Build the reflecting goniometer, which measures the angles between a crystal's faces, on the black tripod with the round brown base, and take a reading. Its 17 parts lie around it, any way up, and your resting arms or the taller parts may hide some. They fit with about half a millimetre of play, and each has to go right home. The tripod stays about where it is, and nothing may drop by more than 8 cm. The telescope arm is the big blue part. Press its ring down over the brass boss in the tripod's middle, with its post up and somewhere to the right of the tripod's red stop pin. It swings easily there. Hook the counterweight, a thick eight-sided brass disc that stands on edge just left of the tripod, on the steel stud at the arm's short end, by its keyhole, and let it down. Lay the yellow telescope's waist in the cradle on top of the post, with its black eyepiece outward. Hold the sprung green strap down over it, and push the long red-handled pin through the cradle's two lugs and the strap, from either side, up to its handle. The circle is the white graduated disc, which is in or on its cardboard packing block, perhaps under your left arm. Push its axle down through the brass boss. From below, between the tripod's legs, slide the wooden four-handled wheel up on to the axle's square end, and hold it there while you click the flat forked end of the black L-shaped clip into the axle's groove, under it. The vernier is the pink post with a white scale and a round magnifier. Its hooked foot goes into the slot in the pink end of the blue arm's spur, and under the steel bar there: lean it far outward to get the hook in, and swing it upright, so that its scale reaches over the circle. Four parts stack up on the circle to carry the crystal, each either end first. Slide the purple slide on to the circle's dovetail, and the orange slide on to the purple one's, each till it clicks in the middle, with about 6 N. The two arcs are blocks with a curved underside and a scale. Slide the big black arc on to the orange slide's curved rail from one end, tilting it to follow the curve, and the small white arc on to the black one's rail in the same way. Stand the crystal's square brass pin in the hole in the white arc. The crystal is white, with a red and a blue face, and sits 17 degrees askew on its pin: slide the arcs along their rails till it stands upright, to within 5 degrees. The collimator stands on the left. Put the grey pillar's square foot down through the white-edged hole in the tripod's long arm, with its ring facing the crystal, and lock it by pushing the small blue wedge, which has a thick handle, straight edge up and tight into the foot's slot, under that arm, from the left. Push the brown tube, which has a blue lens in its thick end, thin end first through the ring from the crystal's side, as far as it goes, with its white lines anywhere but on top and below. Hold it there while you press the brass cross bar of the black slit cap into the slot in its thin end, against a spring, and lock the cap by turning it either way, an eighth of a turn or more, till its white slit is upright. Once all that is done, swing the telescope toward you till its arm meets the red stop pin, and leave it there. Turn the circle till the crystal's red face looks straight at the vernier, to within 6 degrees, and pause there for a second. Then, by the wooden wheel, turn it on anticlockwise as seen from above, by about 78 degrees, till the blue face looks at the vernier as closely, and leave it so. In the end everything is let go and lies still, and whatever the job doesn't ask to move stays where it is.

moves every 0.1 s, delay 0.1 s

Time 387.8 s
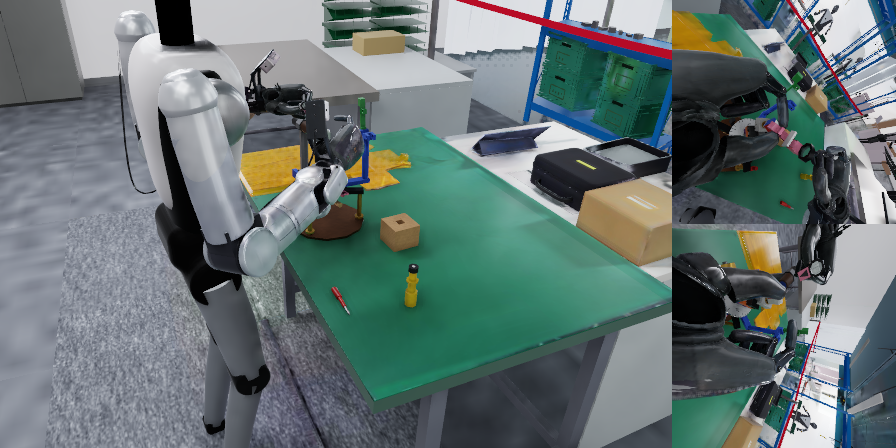C530 R499608557464490593589468531030e458636463 L484607582556522420420541456008e384636597

R493498502 L506500489494501499495e502500502
R495498501 L504500494496501500495e501501511
R496499501500500499500 L503501495497501500495
R496499501 L504500494497500500495
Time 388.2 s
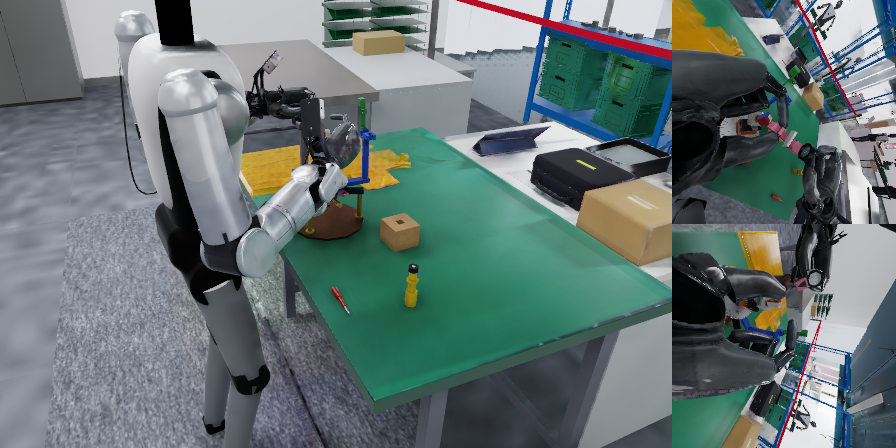C530 R497607558464491593589468531030e457636463 L486607579555517418420539454008e385636597

R496499501 L504500493496500499495
R497499500500501500500 L502500496e501500509
R498499500 L502501496498500500495e501501512
R497499501 L502501496498501500495
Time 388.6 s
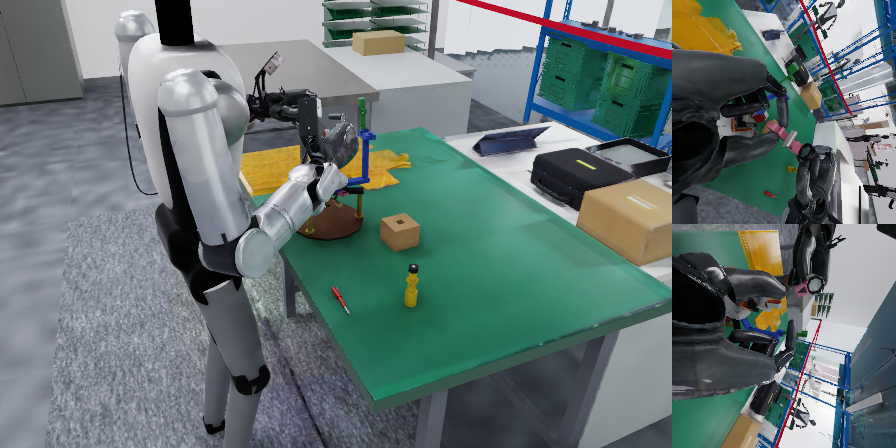C530 R496607558465491593589467530031e456636463 L487607578556512418421538452008e385636597

R496499501500500499500 L503500495497501500495
R496499501 L504499495497500500495
R498499500 L502499496
L501499498e501500508
